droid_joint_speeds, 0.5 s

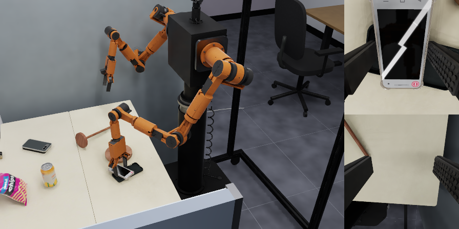R joints 123 -67 -84 -116 30 133 9, 378 -390 197, 26 4 -96, 1 -100 -4, 72. L joints -116 -97 145 -76 -16 100 2, 457 143 22, -1 6 -100, -85 -53 -2, 62. Torso joints 30. Base. Camera 754 1530 1319, -32 -76 -56, -92 38 0

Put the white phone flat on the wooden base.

[0.00, 0.00, 0.00, 0.00, 0.00, 0.00, 0.00, 0.01, 0.00, 0.00, 0.00, -0.03, 0.00, 0.04, -0.01, 0.35, 0.000, 0.000, 0.000, 0.000]
